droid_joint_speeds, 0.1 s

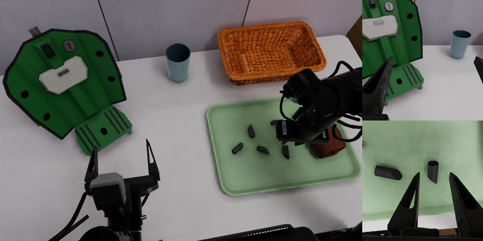R joints 12 105 -70 55 2 25, 257 -274 49, 0 0 -100, -24 -97 0, 32. L joints -68 90 -20 -79 69 7, 244 130 219, 100 -2 1, -2 -100 0, 92. Camera 69 47 674, 43 -7 -90, -16 -99 0

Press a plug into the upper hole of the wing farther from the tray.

[0.01, 0.03, 0.19, -0.23, 0.00, 0.01, 0.65, 0.00, 0.00, 0.00, 0.00, 0.00, 0.00, 0.00]
